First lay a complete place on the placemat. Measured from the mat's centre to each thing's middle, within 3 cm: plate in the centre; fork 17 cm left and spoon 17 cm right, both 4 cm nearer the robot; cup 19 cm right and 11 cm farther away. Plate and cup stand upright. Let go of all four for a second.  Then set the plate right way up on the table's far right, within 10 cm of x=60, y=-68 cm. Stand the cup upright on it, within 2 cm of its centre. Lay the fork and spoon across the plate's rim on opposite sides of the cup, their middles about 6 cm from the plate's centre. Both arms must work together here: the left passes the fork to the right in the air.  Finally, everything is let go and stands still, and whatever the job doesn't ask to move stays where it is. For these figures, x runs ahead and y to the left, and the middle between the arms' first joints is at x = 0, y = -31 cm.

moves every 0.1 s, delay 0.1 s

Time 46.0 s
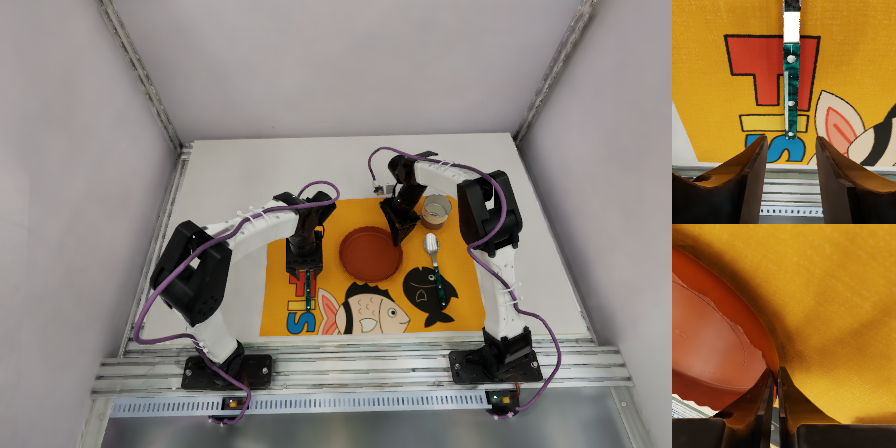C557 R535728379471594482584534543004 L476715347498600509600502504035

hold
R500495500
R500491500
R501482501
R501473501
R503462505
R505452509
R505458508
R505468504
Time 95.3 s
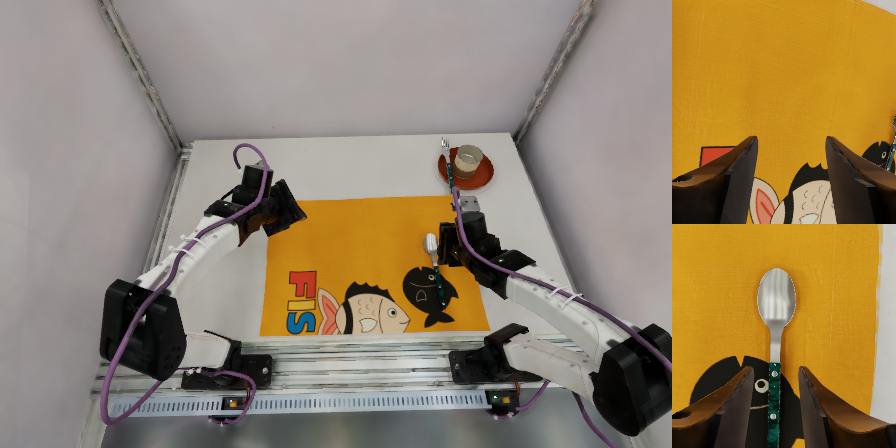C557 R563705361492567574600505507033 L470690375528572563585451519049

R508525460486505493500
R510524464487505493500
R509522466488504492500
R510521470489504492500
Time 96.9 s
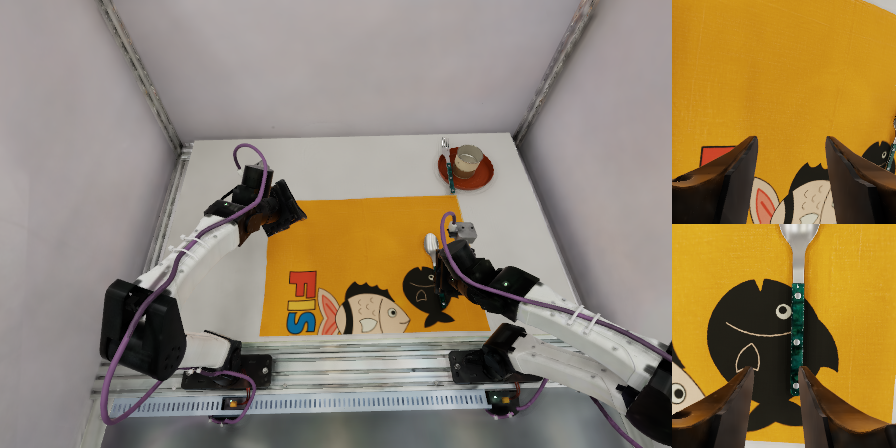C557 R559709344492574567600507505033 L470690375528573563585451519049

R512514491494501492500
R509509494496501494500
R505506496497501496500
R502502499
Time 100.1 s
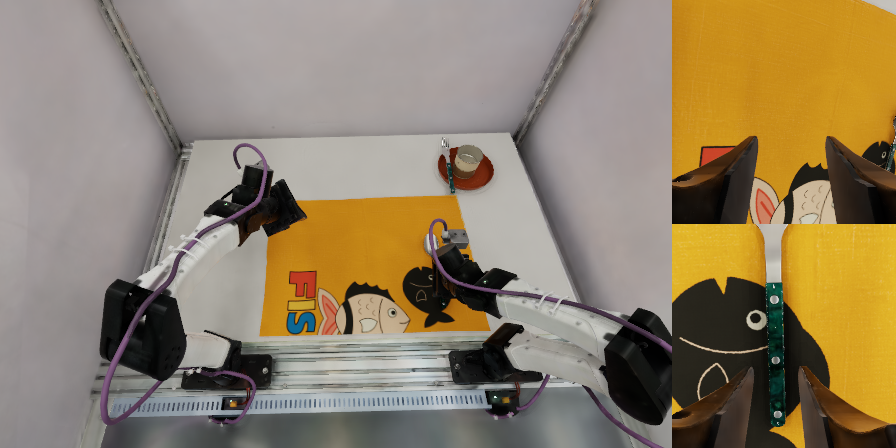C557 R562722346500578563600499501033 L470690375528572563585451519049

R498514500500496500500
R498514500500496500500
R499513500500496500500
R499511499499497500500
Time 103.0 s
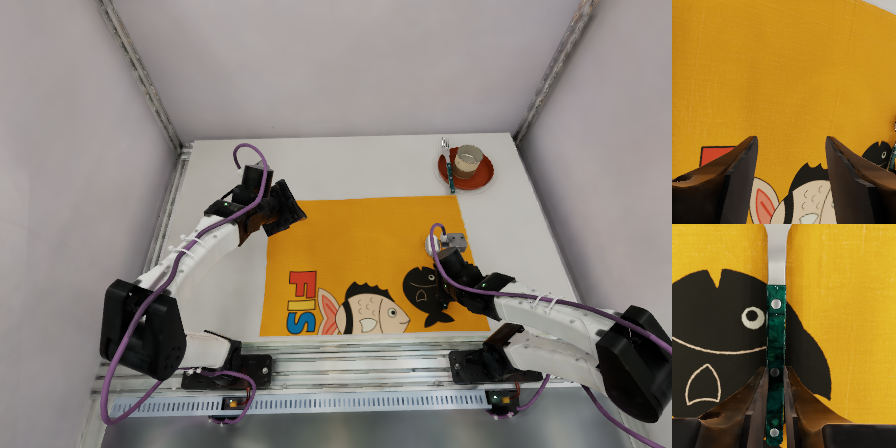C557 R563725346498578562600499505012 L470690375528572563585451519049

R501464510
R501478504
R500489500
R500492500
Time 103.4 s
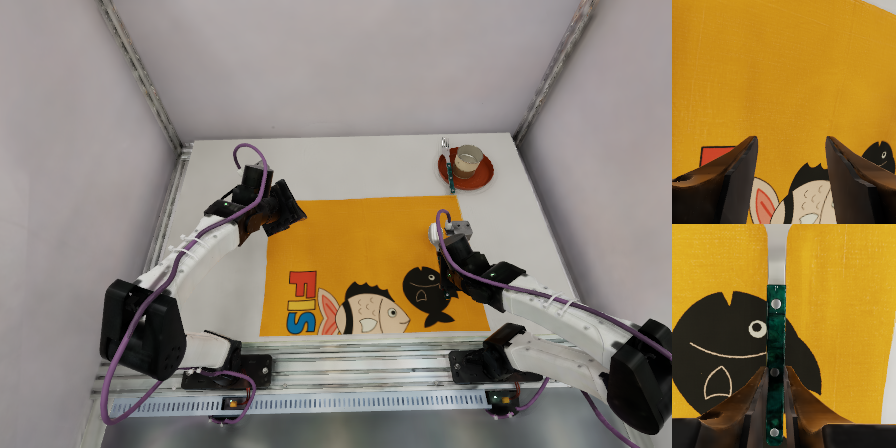C557 R563717348498578563600500504012 L470690375528572563585451519049

R498490503
R497489504
R497489505
R498491505
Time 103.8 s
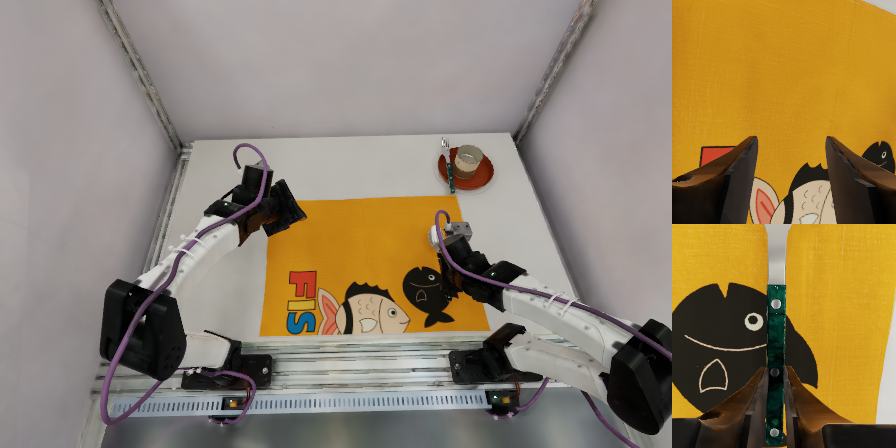C557 R563716348498579562600499505012 L470690375528572563585451519049

R499495503
R500498501
hold
hold
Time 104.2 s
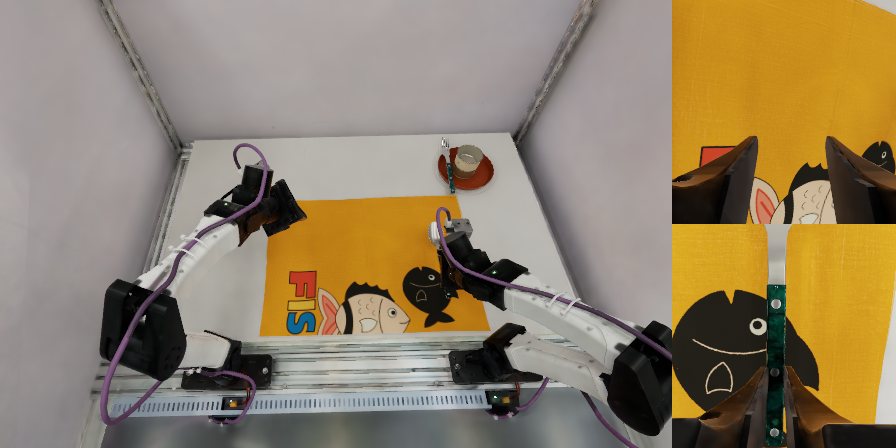C557 R563715348498578563600499505012 L470690375528572563585451519049

R503496506
R507493511
R513488520
R515486525
R517486530499498499490
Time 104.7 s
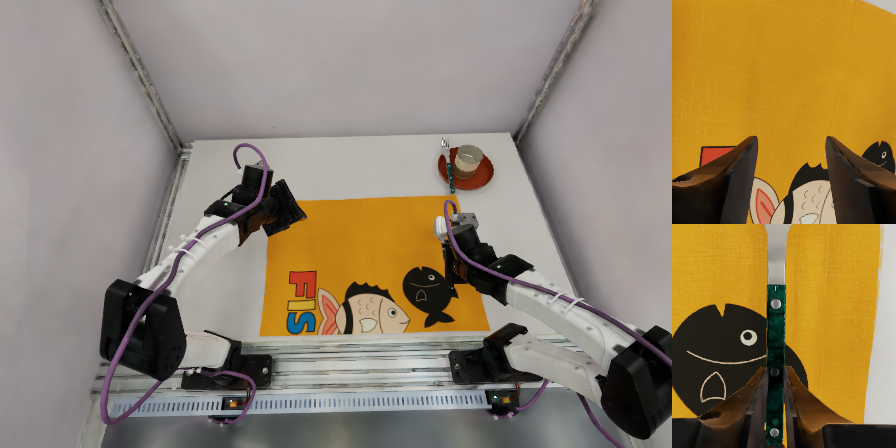C557 R566712352499577563600500502012 L470690375528572563585451519049

R517486532499497500490
R516487533500496500490
R516486534501496501490
R515487536502495501490
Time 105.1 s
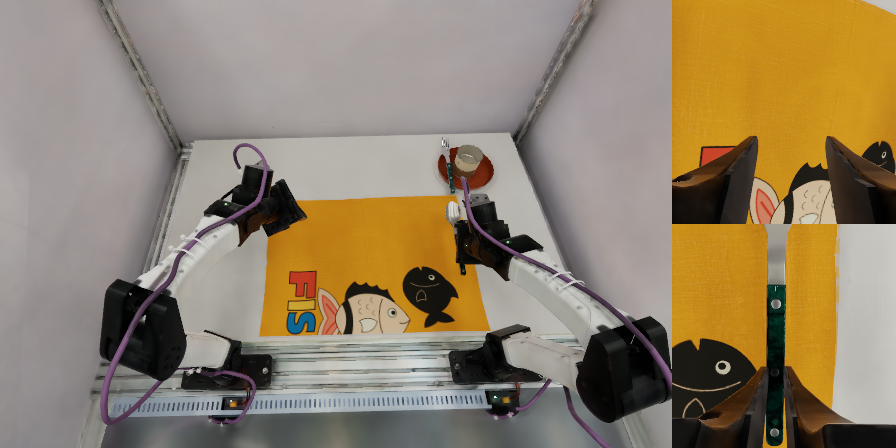C557 R574707362502579561600499499012 L470690375528572563585451519049

R516486539502495501490
R517487540502495501490
R517487540503496501490
R517488540503496501490
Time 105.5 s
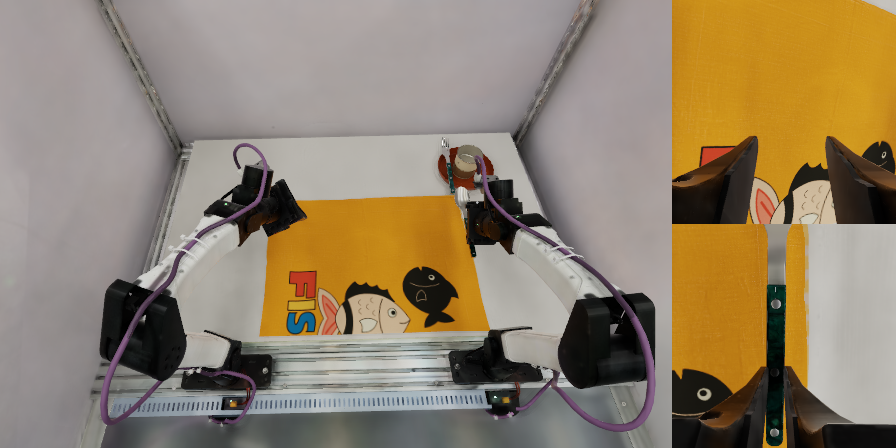C557 R581703372502580560600499498012 L470690375528572563585451519049

R517489540503496501490
R518490541503496501490
R519491540503497501490
R519492539502497501490
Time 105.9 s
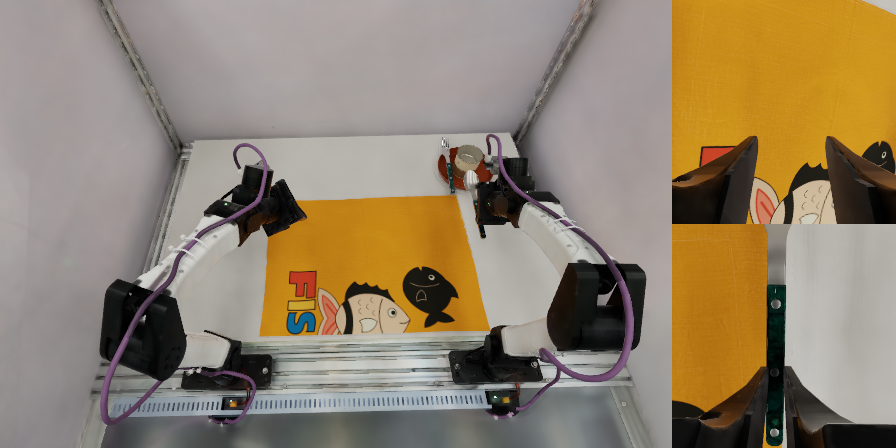C557 R588700384502579561600499498012 L470690375528572563585451519049

R519493539502497501490
R519495539502497501490
R519498536501497501490
R519501535500497502490
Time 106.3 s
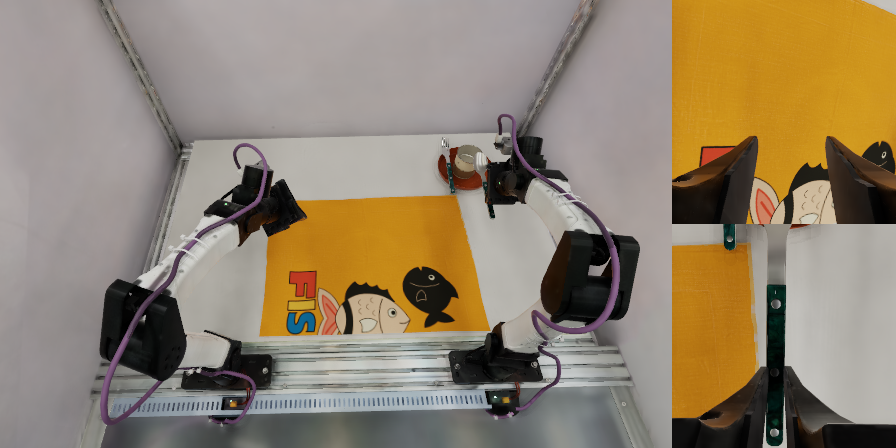C557 R596696396502578563600499498012 L470690375528572563585451519049

R519502535499498502490
R519504535499498502490
R519505534499498502490
R518508534499498502490
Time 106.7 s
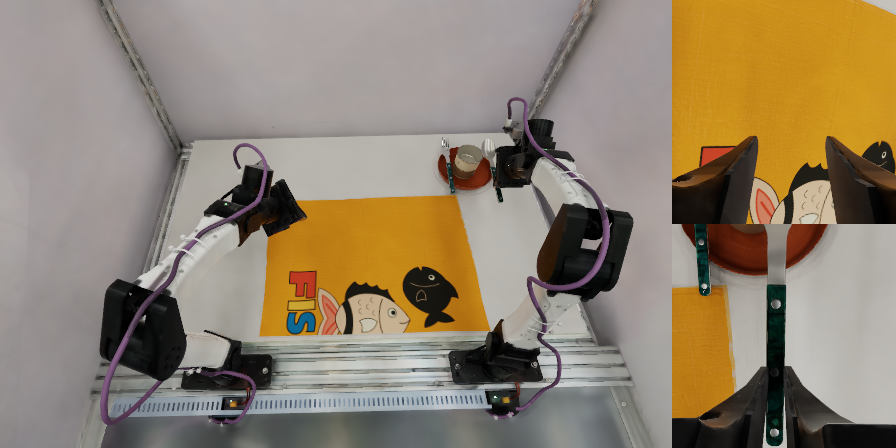C557 R604695408503577563600499497012 L470690375528572563585451519049

R518510534499498502490
R517514534499498502490
R516516533499498502490
R515522532499498502490
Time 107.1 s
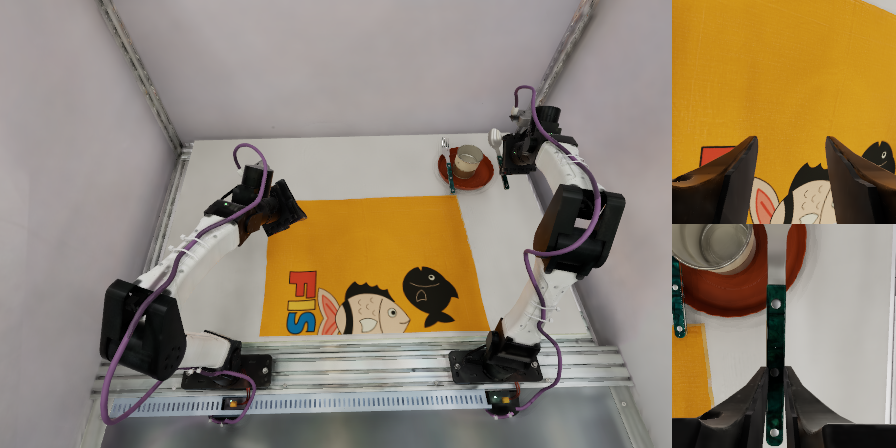C557 R611697420503577563600498497012 L470690375528572563585451519049

R514525532499498502490
R509532528499498502490
R505536524499498502490
R500529515
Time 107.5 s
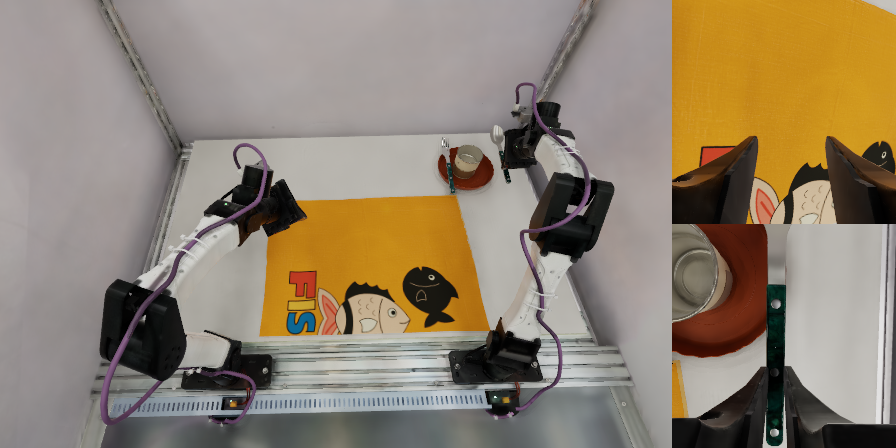C557 R616704429503578562600498497012 L470690375528572563585451519049

R497525514
R496519515504499501490
R495517516505499501490
R492520514504499501490
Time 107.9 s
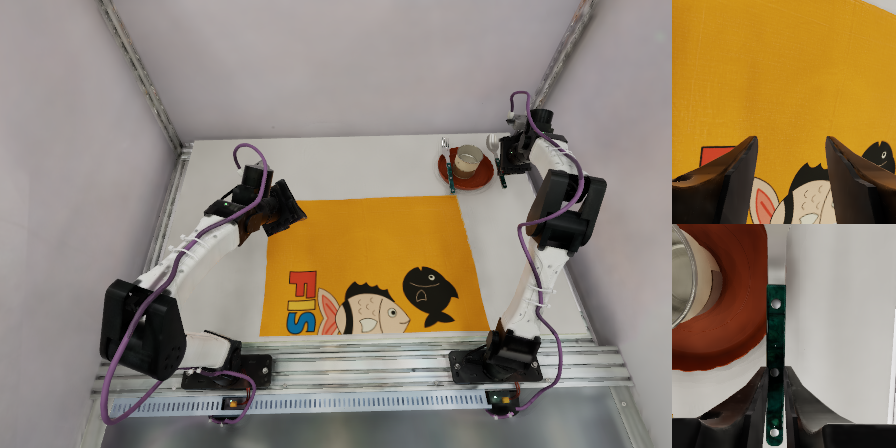C557 R617711431503580560600499497012 L470690375528572563585451519049

R490523510502499502490
R490523507
R488523505
R487522503
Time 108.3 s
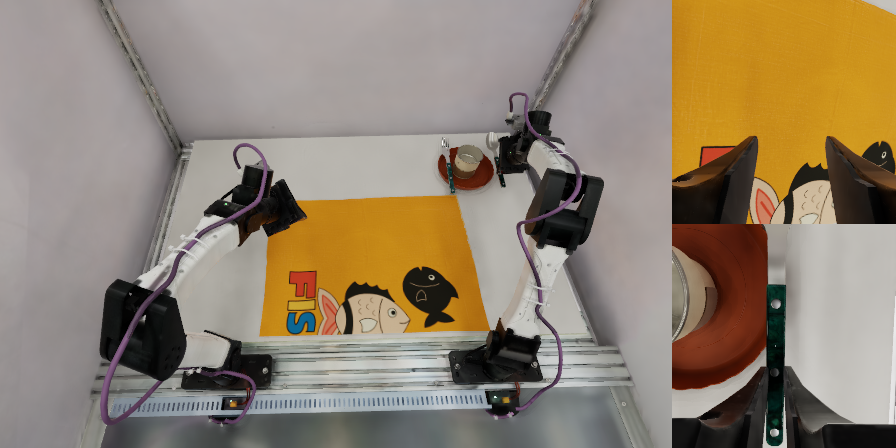C557 R618713434503578562600498497012 L470690375528572563585451519049

R486523503
R485524503
R484524503
R485523502
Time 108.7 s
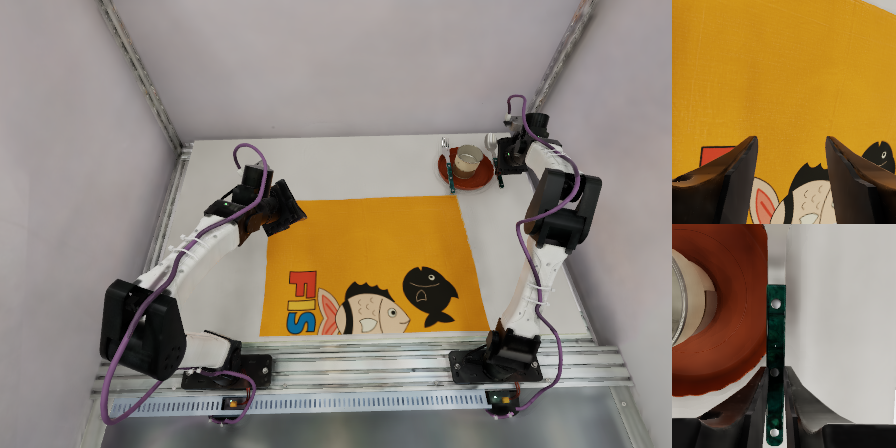C557 R617715434503578563600498497012 L470690375528572563585451519049

R487520501
R488517501
R489516500
R489516500
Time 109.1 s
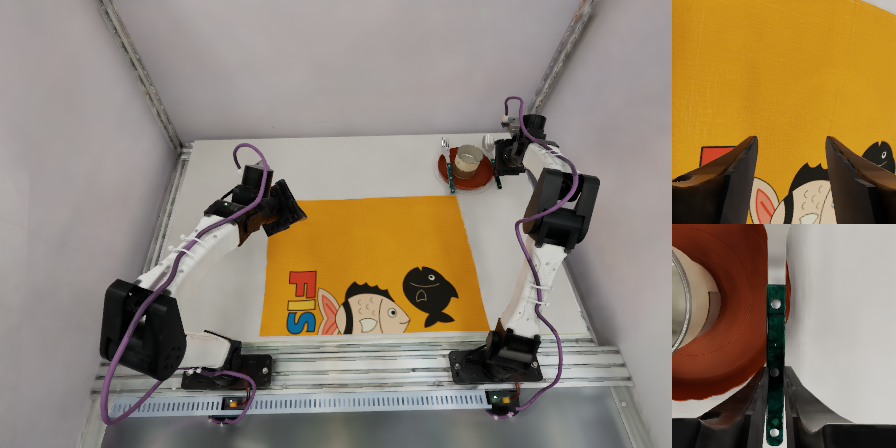C557 R616717435503578563600498498012 L470690375528572563585451519049

R489516500
R490514500
R493509501
R497504501
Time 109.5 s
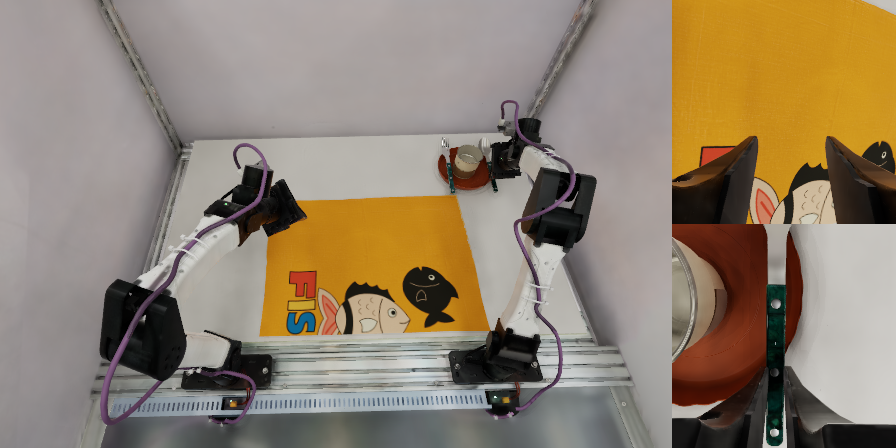C557 R614720434502579562600500498012 L470690375528572563585451519049

hold
hold
hold
hold
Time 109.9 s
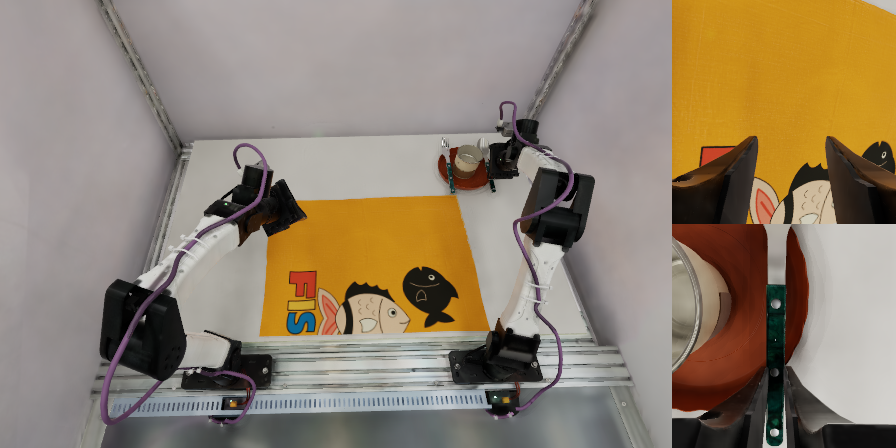C557 R613721435502578562600500497012 L470690375528572563585451519049

hold
hold
R501500499500500500516
R501499499500500500516
R501499499500500500515
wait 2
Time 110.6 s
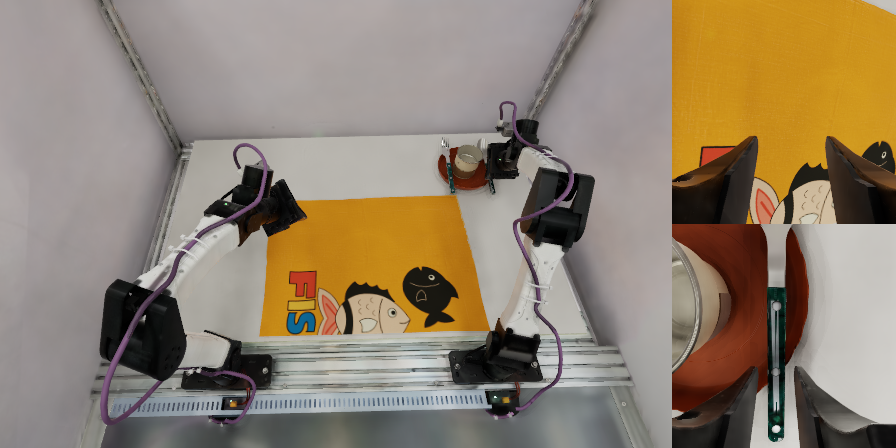C557 R613721435502578562600500497027 L470690375528572563585451519049

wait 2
R499491498
R499482498
R499468496
R499453496
R498438495507499499500
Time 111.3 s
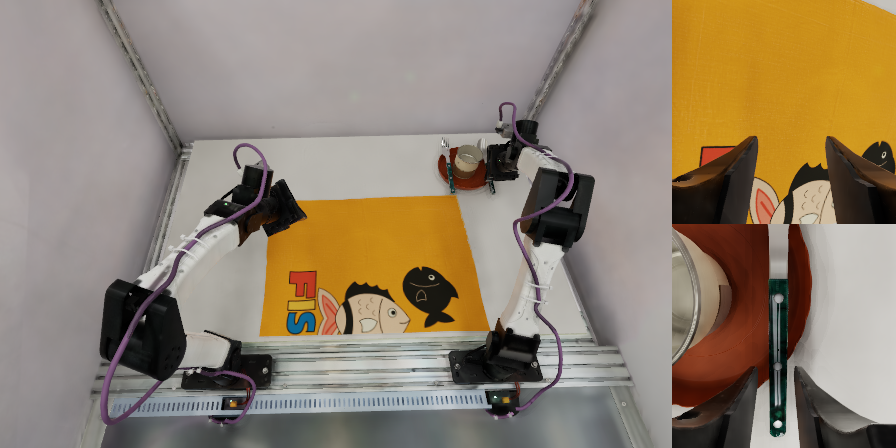C557 R613721433501580560600501497027 L470690375528572563585451519049

R497426494513499498500
R495435491519498498500
R493452491522498499500
R492473493524498499500
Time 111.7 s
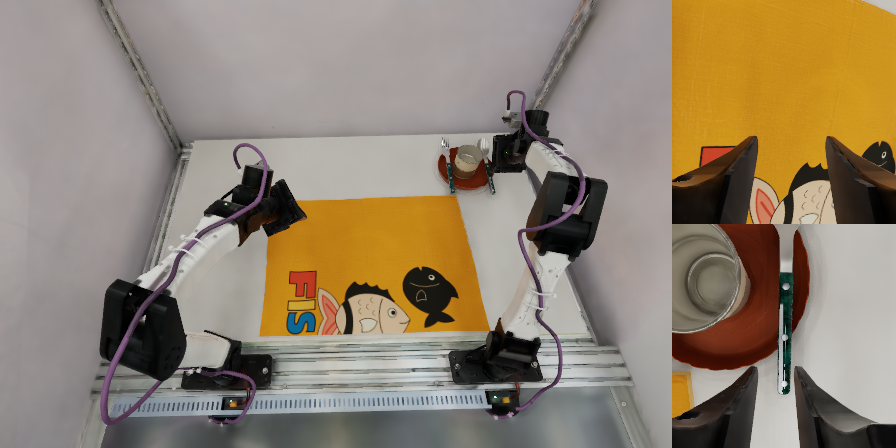C557 R611707430500574567600501499027 L470690375528572563585451519049

R493484496525498499500
R494479496528499499500
R495467498531499498500
R500458506528500498500
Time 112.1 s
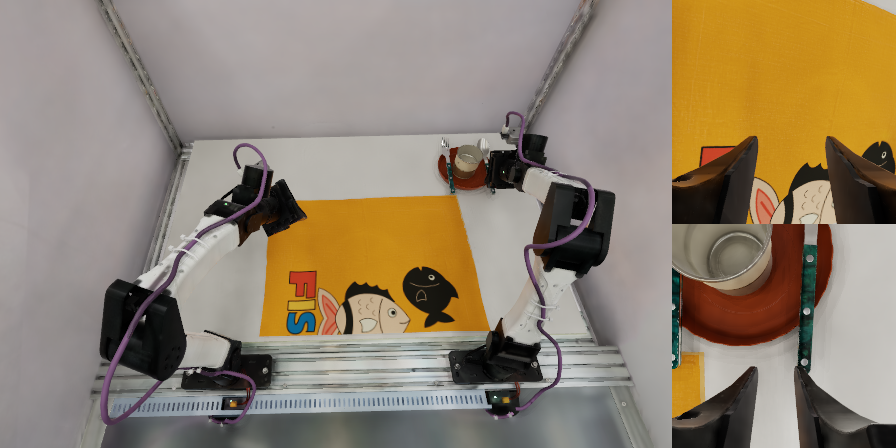C557 R607711422497565576600502502027 L470690375528572563585451519049

R501452509527500497500
R501455509525500498500
R499465501521500498500
R500472501516500499500
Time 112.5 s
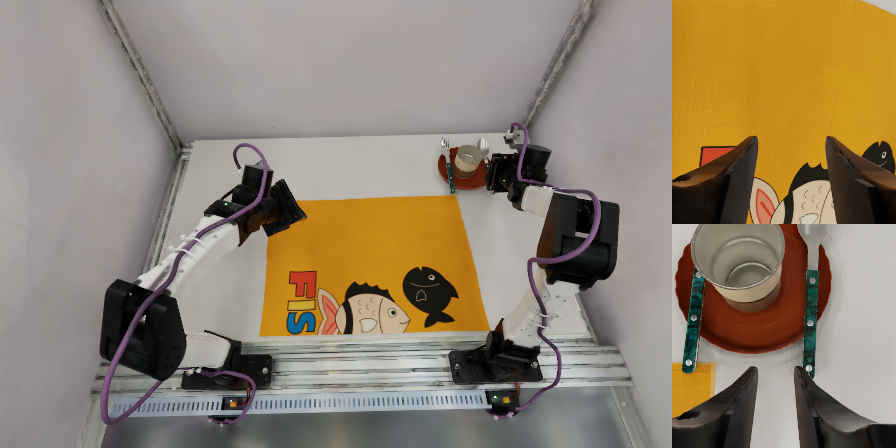C557 R605705420497549587600501503027 L470690375528572563585451519049

R500469500515500499500
R499466496516500499500
R499469495513501499500
R501472499511501499500
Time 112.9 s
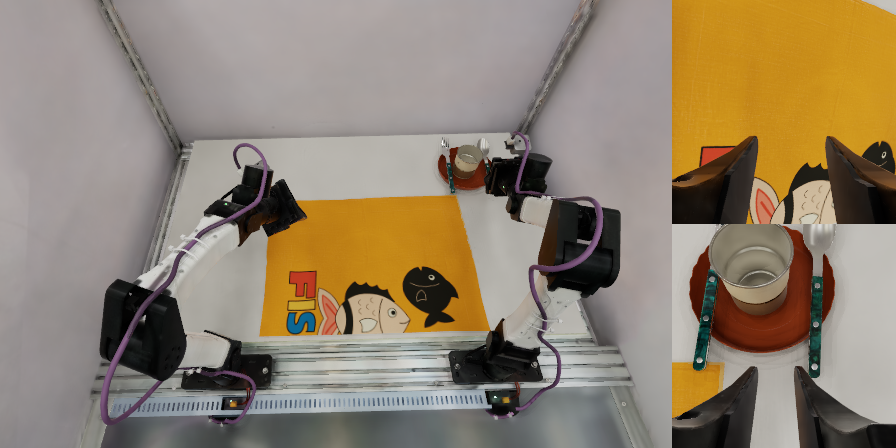C557 R603702418496541591600501504027 L470690375528572563585451519049

R504475506509501499500
R504482505507501499500
R503485504505501500500
R503486503505501500500
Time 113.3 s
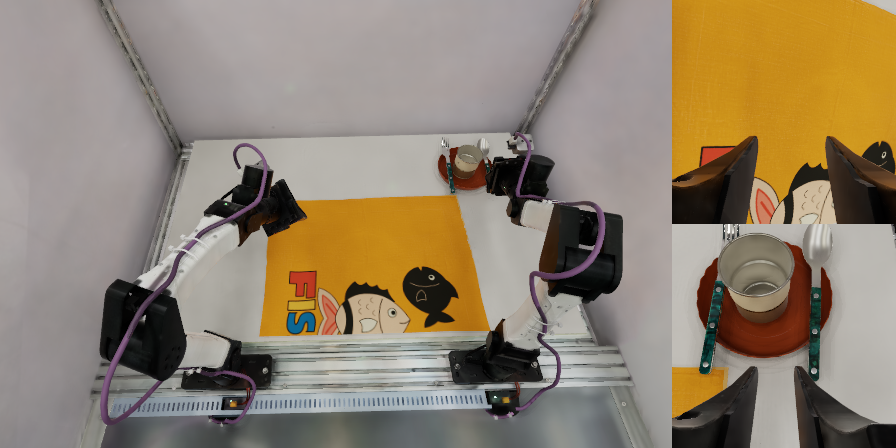C557 R603699418496537593600501504027 L470690375528572563585451519049

R503488502504501500500
R503489502503501500500
R502492501
R501496501
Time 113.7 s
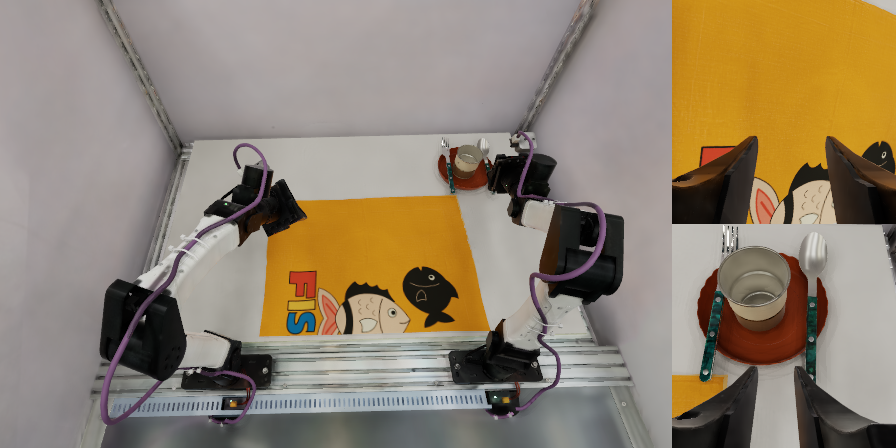C557 R604696418497534594600501503027 L470690375528572563585451519049

hold
hold
hold
hold
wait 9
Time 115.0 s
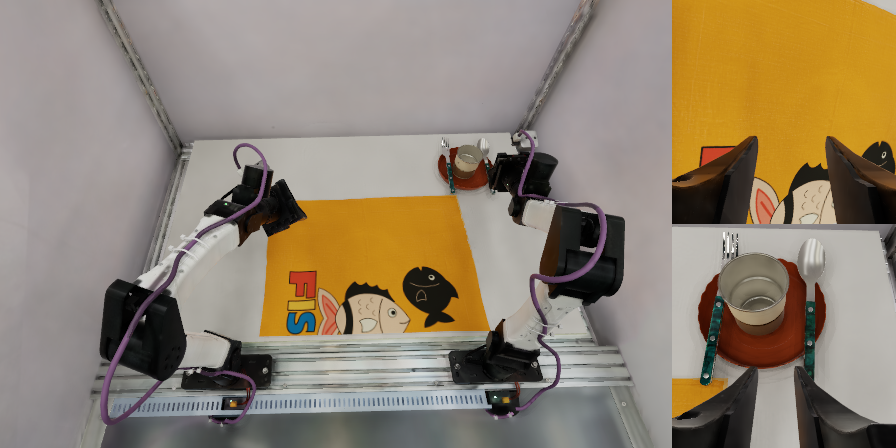C557 R604695418497533594600501503027 L470690375528572563585451519049

done
